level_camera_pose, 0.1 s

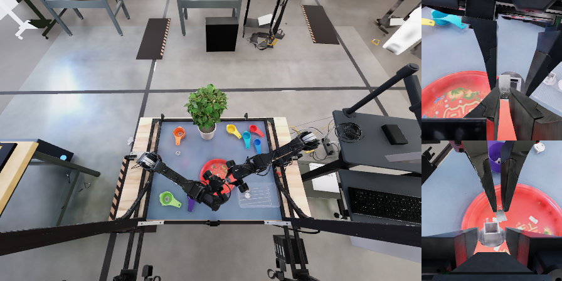R 103 893 159, -58 79 -21, -44 -8 89, 32. L 72 869 149, 69 55 47, 56 1 -83, 8. Camera 1035, 0 90 43, 100 0 0
R526723290442579479456492589032 L518717287569555547556501417008

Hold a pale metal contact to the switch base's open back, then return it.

R529724289444581480453489587000 L516719288568558545553504415000
